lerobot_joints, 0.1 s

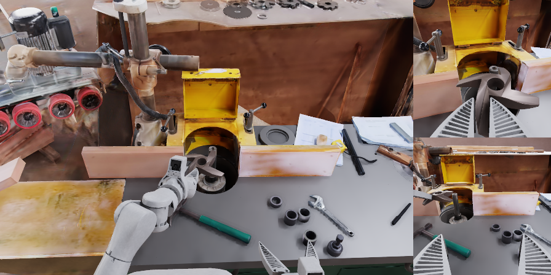R joints -127 3 7 -162 5 -16 5, 341 -256 222, 93 1 -36, 0 -100 -1, 119. L joints 39 5 24 -116 -27 62 25, 654 -9 181, 83 -25 -50, -28 -96 2, 22. Camera -116 -17 1030, 74 -4 -67, -5 -100 1
{"right_j1.pos": -127.2, "right_j2.pos": 2.6, "right_j3.pos": 7.3, "right_j4.pos": -162.2, "right_j5.pos": 5.3, "right_j6.pos": -16.2, "right_j7.pos": 5.1, "right_grip.pos": 99, "left_j1.pos": 38.9, "left_j2.pos": 4.8, "left_j3.pos": 23.9, "left_j4.pos": -116.3, "left_j5.pos": -27.1, "left_j6.pos": 62.3, "left_j7.pos": 25.1, "left_grip.pos": 18}

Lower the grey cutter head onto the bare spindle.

{"right_j1.pos": -127.2, "right_j2.pos": 2.6, "right_j3.pos": 7.3, "right_j4.pos": -162.2, "right_j5.pos": 5.3, "right_j6.pos": -16.2, "right_j7.pos": 5.1, "right_grip.pos": 99, "left_j1.pos": 32.1, "left_j2.pos": 2.0, "left_j3.pos": 24.2, "left_j4.pos": -108.9, "left_j5.pos": -27.5, "left_j6.pos": 65.6, "left_j7.pos": 25.3, "left_grip.pos": 0}
